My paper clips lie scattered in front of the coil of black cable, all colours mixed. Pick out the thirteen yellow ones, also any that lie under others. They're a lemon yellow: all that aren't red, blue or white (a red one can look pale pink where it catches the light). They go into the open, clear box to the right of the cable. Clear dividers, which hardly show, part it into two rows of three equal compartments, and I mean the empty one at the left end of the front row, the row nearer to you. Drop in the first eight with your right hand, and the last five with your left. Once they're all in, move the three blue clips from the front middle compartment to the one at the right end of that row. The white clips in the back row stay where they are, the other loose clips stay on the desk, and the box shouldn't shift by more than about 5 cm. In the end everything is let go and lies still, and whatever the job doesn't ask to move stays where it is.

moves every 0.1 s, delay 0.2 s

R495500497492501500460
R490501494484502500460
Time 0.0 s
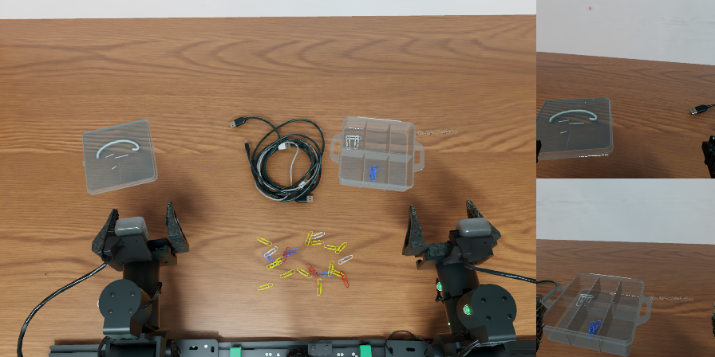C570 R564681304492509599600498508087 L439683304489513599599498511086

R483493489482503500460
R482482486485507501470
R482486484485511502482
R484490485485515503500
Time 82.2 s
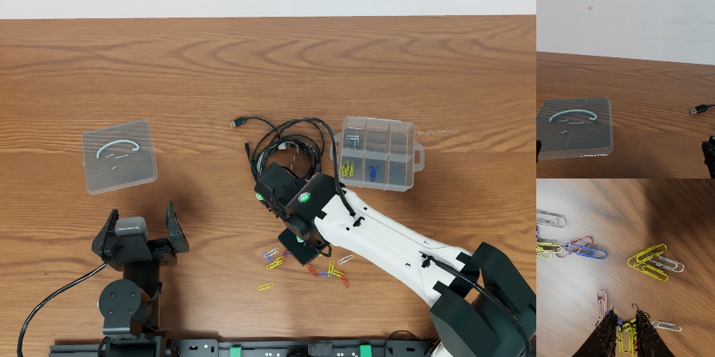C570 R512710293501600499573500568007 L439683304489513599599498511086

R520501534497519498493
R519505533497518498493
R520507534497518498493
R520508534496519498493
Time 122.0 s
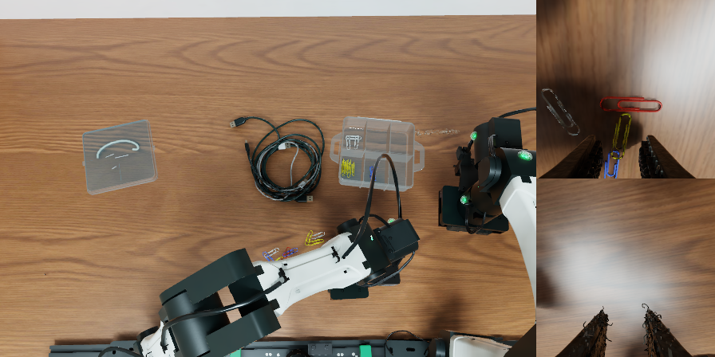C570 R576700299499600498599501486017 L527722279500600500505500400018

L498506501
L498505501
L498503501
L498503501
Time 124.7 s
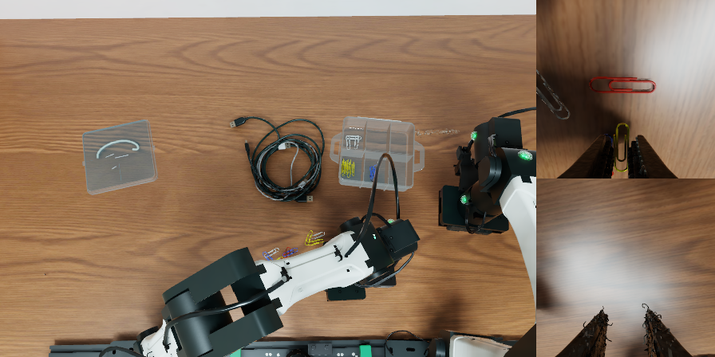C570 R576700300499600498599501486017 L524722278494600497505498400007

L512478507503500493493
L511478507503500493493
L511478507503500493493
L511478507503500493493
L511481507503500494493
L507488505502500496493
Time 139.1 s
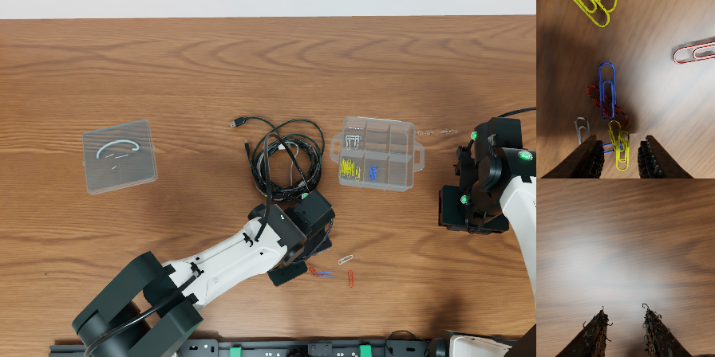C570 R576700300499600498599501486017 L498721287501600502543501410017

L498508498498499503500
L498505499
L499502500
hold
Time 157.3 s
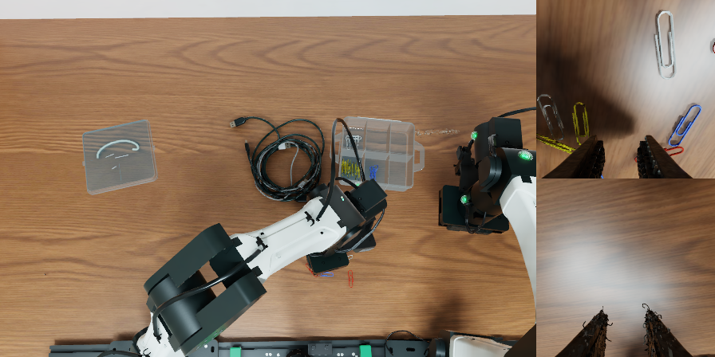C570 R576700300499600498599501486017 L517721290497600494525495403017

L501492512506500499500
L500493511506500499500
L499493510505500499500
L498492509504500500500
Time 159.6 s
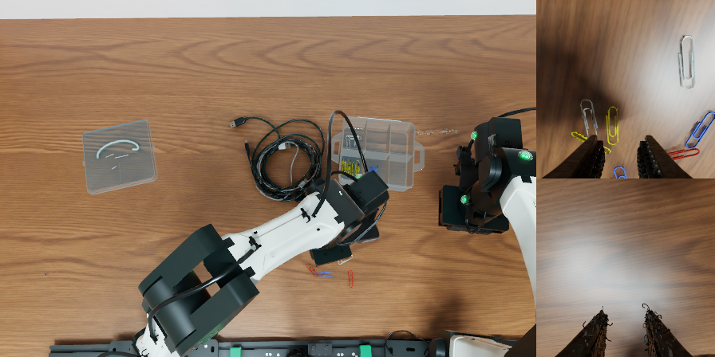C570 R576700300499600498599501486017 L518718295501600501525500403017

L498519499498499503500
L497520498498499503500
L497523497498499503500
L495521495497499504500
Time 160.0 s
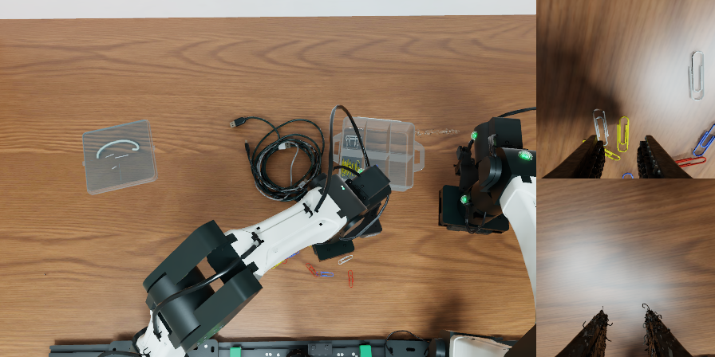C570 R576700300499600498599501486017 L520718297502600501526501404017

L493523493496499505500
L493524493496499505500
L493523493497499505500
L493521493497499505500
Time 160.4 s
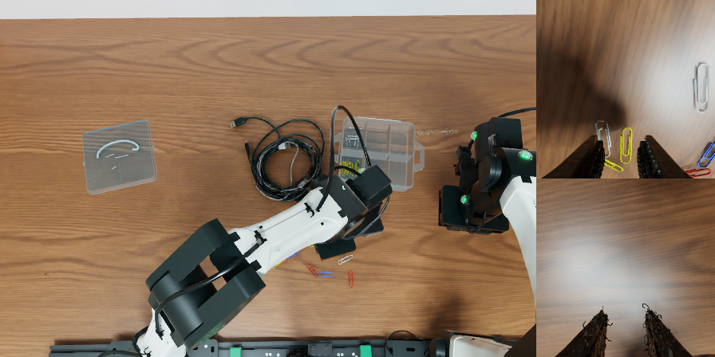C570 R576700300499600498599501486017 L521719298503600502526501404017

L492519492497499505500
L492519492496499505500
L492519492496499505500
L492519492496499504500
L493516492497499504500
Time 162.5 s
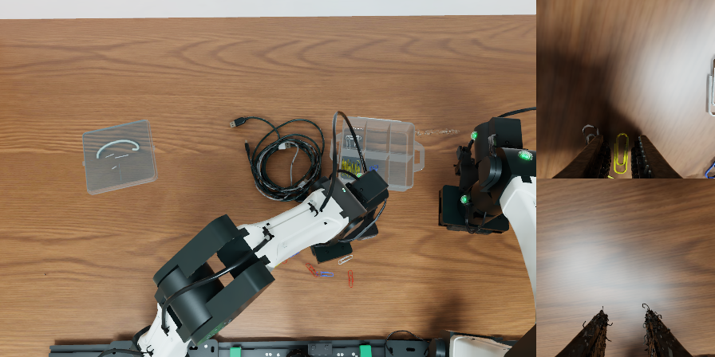C570 R576700300499600498599501486017 L519724296499600500528500404010

L502494500
L503493501
L502493501
L503493501
L503493501
L503493501
L504493502
L504493502
L504493502
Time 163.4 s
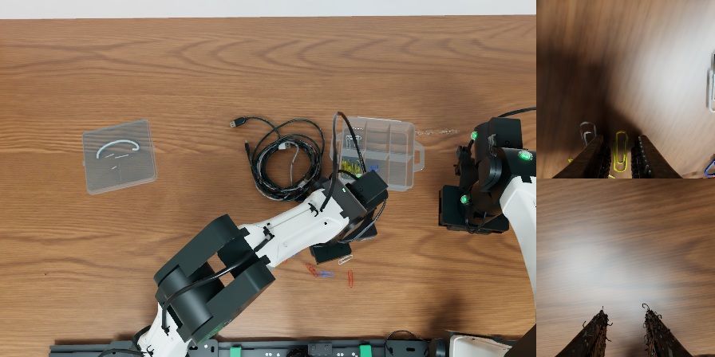C570 R576700300499600498599501486017 L518724296498600499528500404010

L505493502
L505493502
L505494503
L504494503
L503495502
L503496501
L502497500
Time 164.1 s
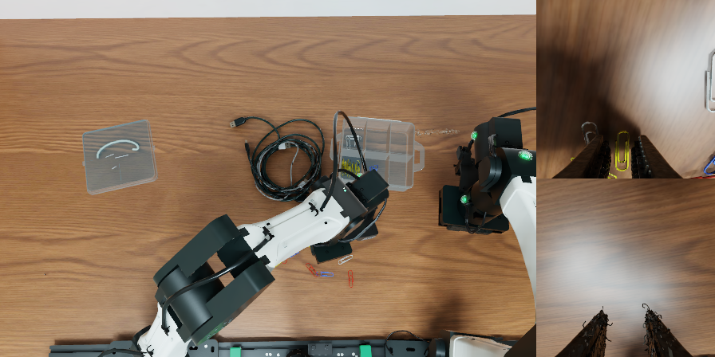C570 R576700300499600498599501486017 L519723296498600499527500404010

hold
hold
hold
hold
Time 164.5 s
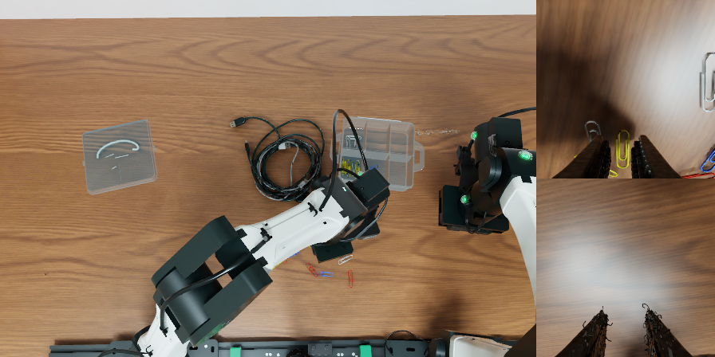C570 R576700300499600498599501486017 L519722297499600500527500404010

L500501498
L500501496
L500501497
L499501496
L498505496
L498508497
L498508496
L497510496
L496513496
L495513495
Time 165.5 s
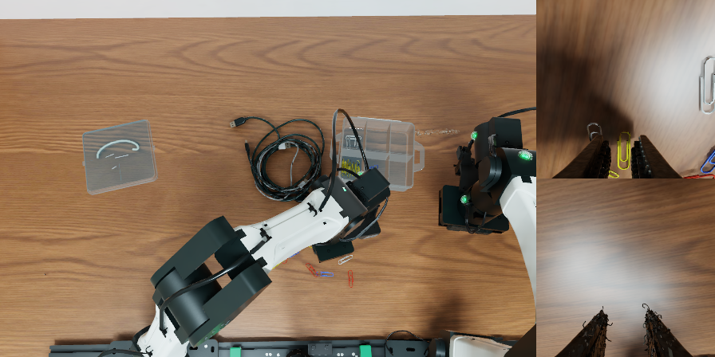C570 R576700300499600498599501486017 L520722297500600500527500404010

L494512494498499503500
L493513493498499504500
L493512493498499504500
L493512493498499504500
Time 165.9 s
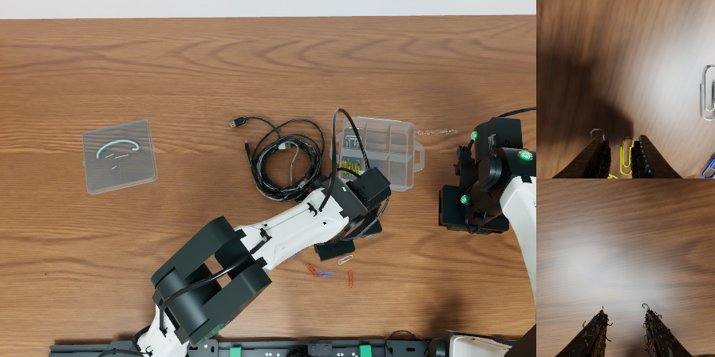C570 R576700300499600498599501486017 L521722298502600501527501404010

L493512493498499503500
L492512494498499503500
L494510496499499503500
L497507498
L498506499
L498505499
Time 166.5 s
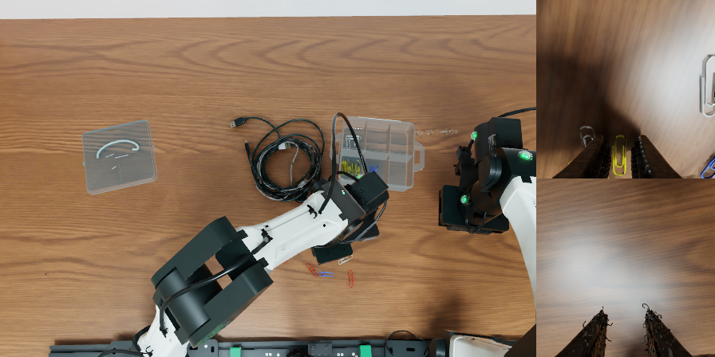C570 R576700300499600498599501486017 L519723296500600500527500404010

L498505499
L498505499
L498505499
L498505499
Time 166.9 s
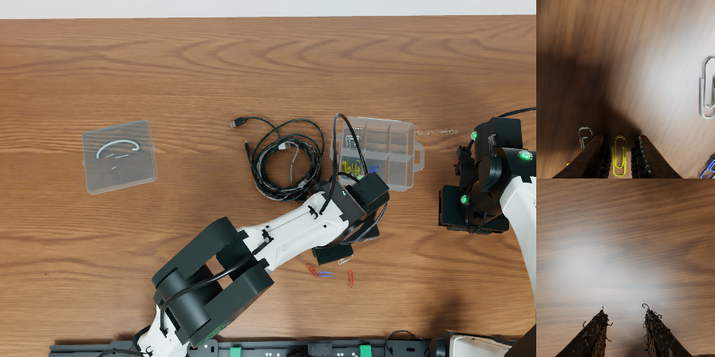C570 R576700300499600498599501486017 L519724296500600500528500404010

L498505499499500501505
L498505499499500501505
L497505500
L497504500
L497504500
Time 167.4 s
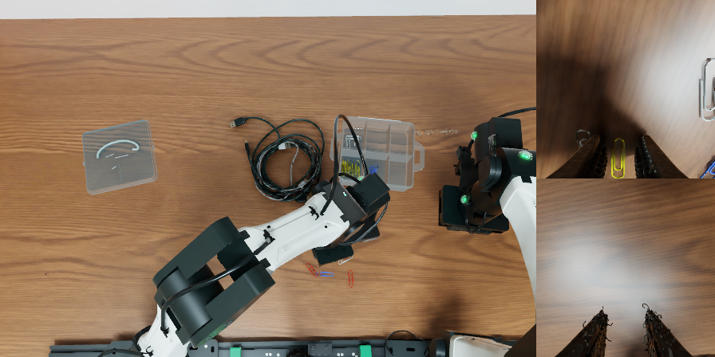C570 R576700300499600498599501486017 L520724296500600501527501404014

L497504500
L497504500
L497504500
L497504500
L497504500
L497504500
L497504500
L497504500499500501486
L497504500499500501486
L497504499499500501494
L497504499499500501494
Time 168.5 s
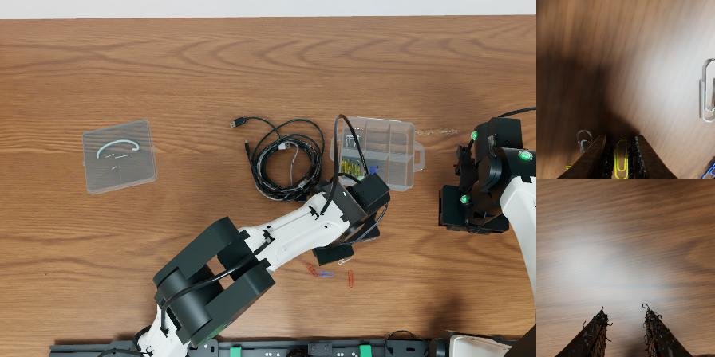C570 R576700300499600498599501486017 L520724296500600501527501404007

L497504499499500501494
L502494503500500499494
L508483507502500497494
L507479506502500497494
L507474507502500497493
L506472506502500497493
L506470505502500497493
L506474505502500496493
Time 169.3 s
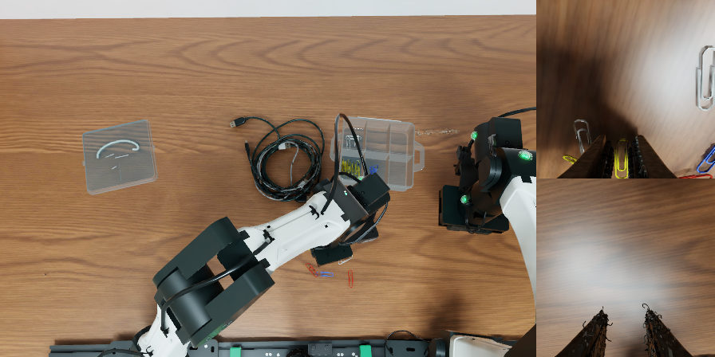C570 R576700300499600498599501486017 L518723295498600499527500404007

L507476507503500495493
L509477508504500495493
L510477508504501494493
L510477509504500494493
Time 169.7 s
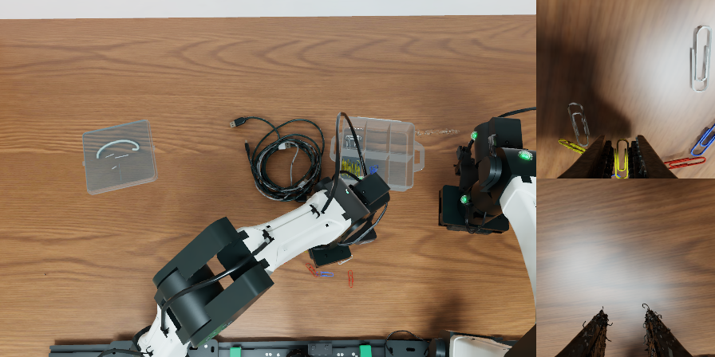C570 R576700300499600498599501486017 L517722294494600497527498404007

L510477509504500494493
L511477509504500494493
L510479508504501494493
L507484505503501495493
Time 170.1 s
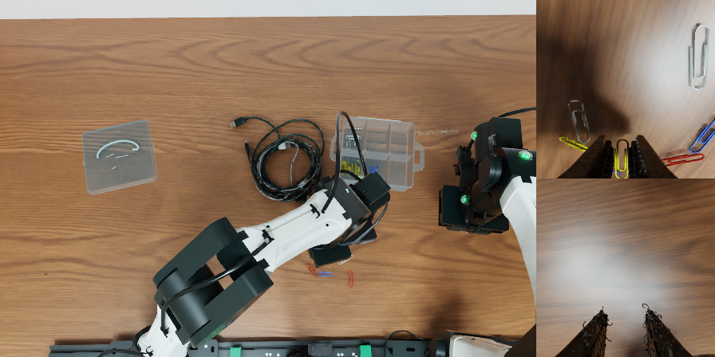C570 R576700300499600498599501486017 L517722294494600497527498404007

L503492502
hold
hold
hold
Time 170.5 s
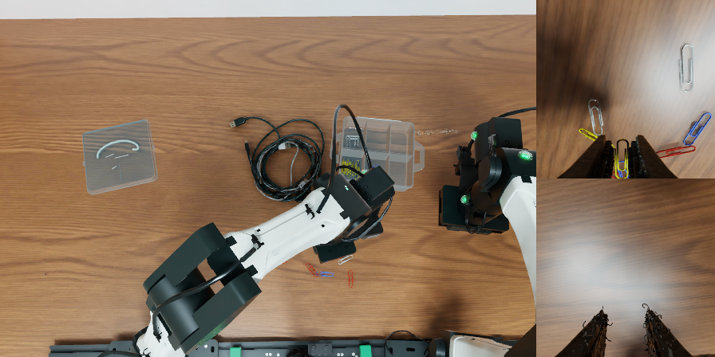C570 R576700300499600498599501486017 L519716296499600501527501404007

L501497504500492499493
L503493508502484499493
L506488517503476498493
L508485524503471497493
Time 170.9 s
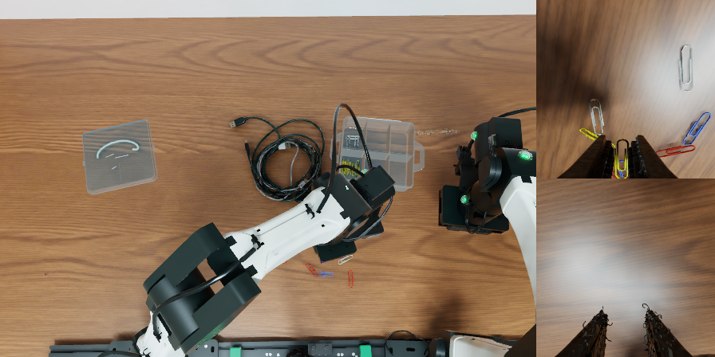C570 R576700300499600498599501486017 L520715296500600501529501404007

L509486534504469498493
L509491538503469499493
L505502527501477501493
L504507528500477502493
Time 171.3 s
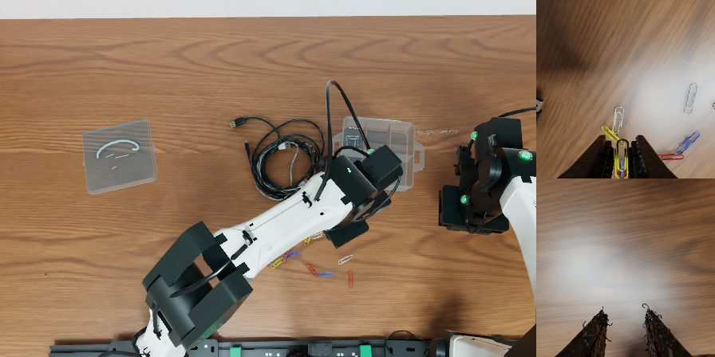C570 R576700300499600498599501486017 L524706303505600505551502414007

L506506533501475502493
L505508529501479502493
L504510531502477502493
L505510534501476502493
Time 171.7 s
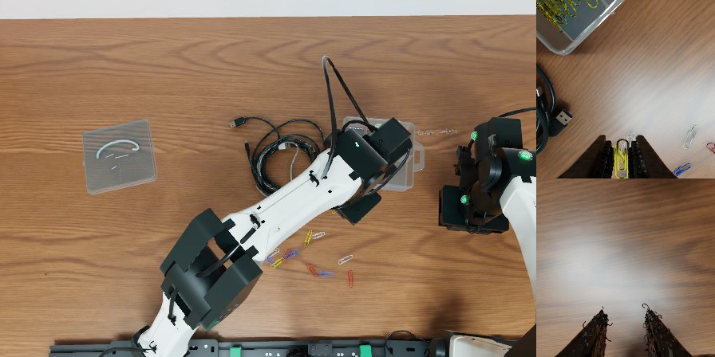C570 R576700300499600498599501486017 L528703313507599508568501427007

L504512529501480502493
L503515532501478502493
L505516535502475502493
L504517529502479502493
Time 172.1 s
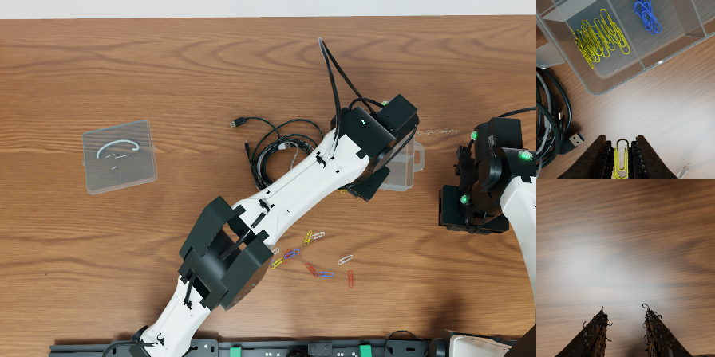C570 R576700300499600498599501486017 L532702321507599511579501439007

L501522526501477502493
L500523524501476502493
L500522522501479502493
L496528516501477503493
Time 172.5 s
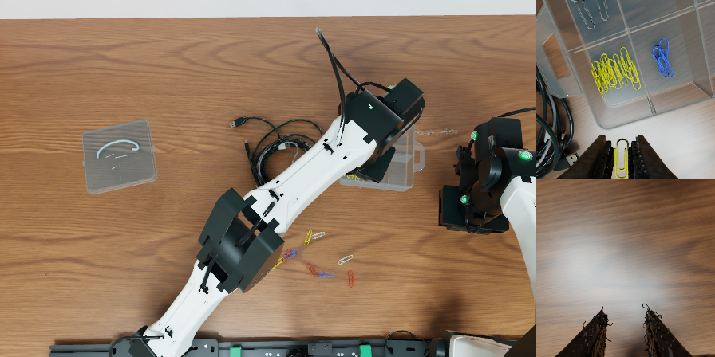C570 R576700300499600498599501486017 L535702330506599514590501457007

L495530513501476502493
L495528511501479502493
L493530508500485503493
L492533506499490505493
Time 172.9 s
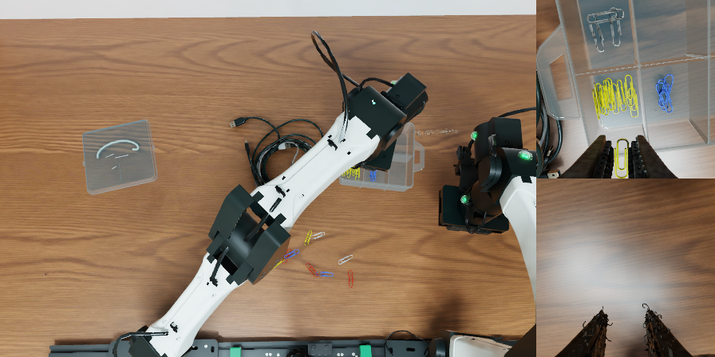C570 R576700300499600498599501486017 L537704334506598517596499473007

L491535504498493506493
L490536503498495506493
L491537504498496506493
L490536503498496506493
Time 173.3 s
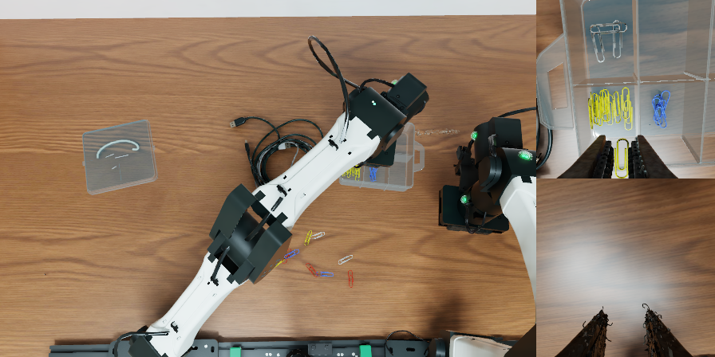C570 R576700300499600498599501486017 L538705336507598520598497482007

L490532503498496505493
L488532501497496506493
L488529501497496506514
L489527501498497506505
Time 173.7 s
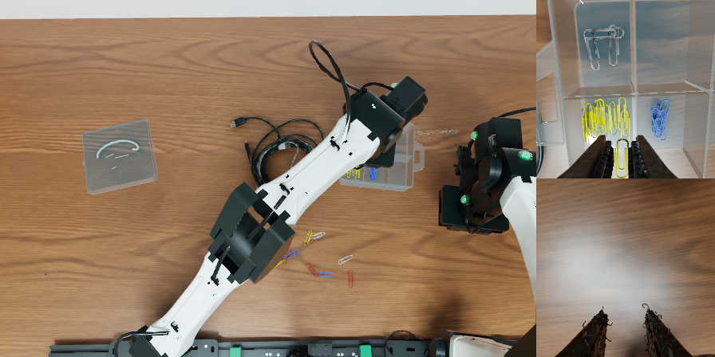C570 R576700300499600498599501486017 L538709337507597521598496482007

L489527501498497506500
L488527500497497506500
L489525501497497506500
L489525501498497506500
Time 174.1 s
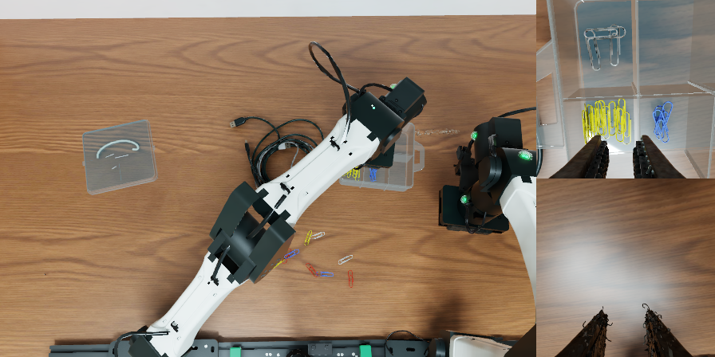C570 R576700300499600498599501486017 L538709337507597521598497483012

L490522500498497505500
L493515500498498504500
L497506500
hold
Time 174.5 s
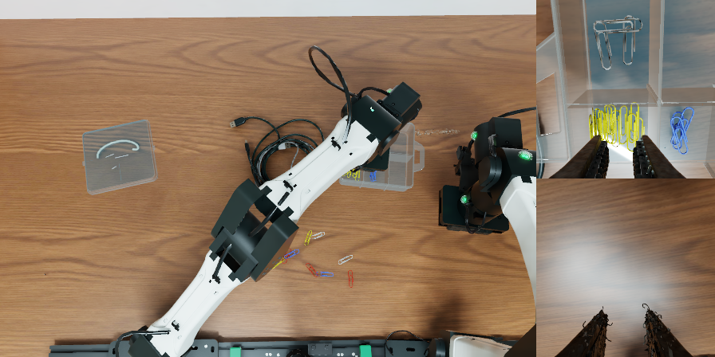C570 R576700300499600498599501486017 L536715337503598519599500484012

L502495502
L502494502
L503494502
L502495502
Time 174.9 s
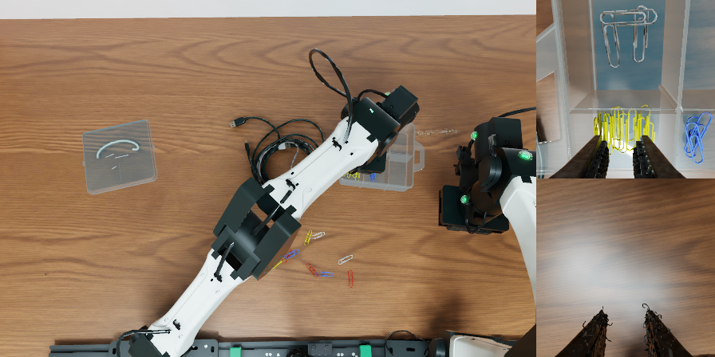C570 R576700300499600498599501486017 L535717337500598518599502485012

L502496501
hold
hold
hold
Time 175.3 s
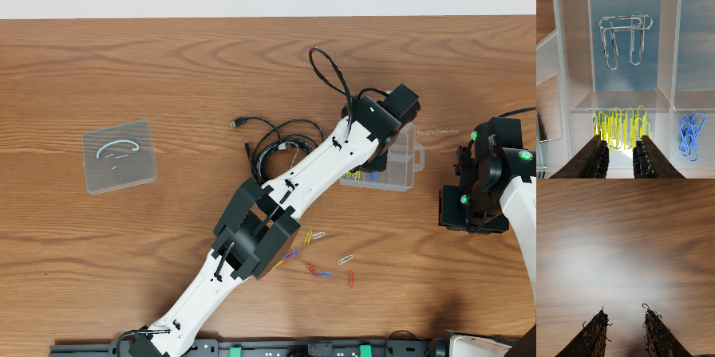C570 R576700300499600498599501486017 L535716337501598519599502485012

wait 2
L503493502502500498500
L506486504504500496500
L505478501504500496500
L504469498503500497500
L503462496503500497500
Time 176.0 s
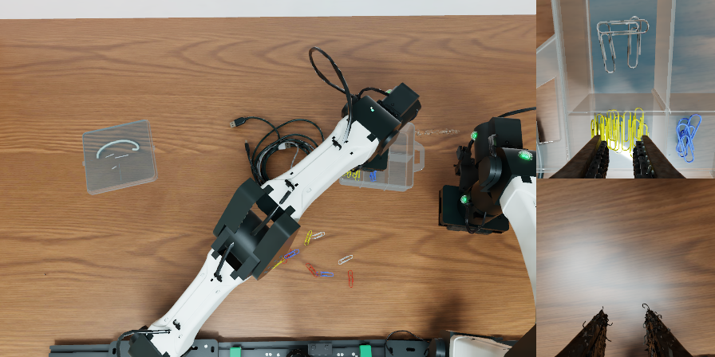C570 R576700300499600498599501486017 L536716338502598520599501485012

L506457498504500496500
L499464487502502497500
L493469477500504497500
L485480465497505499500
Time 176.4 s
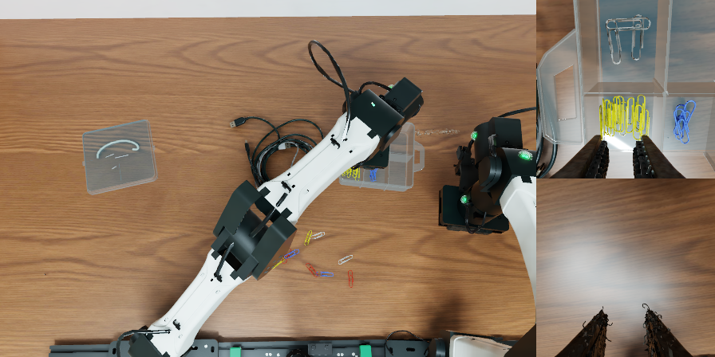C570 R576700300499600498599501486017 L535710337501598519599502486012

L483487460496506499500
L482494456496507499500
L490495465497507499500
L490498463496507499506
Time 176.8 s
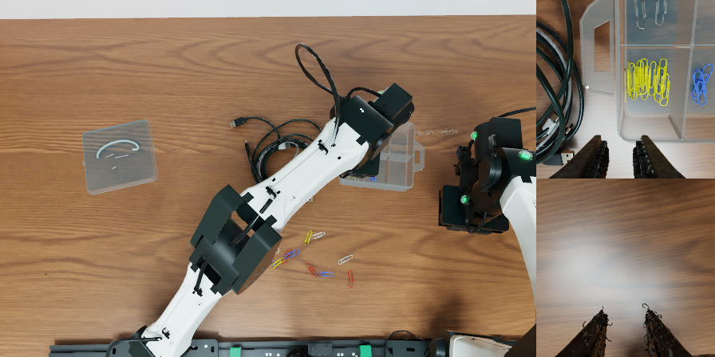C570 R576700300499600498599501486017 L528706329500599517599502485012

L488501462496507498506
L482504455495508499500
L489500465497507498500
L490502465497507498500
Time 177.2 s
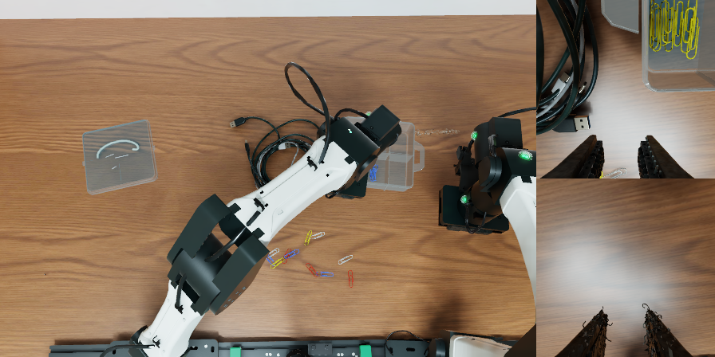C570 R576700300499600498599501486017 L522708320499599513598503482017

L488507463496507498500
L484511458495508500500
L490507466496507499500
L492507471496507498500
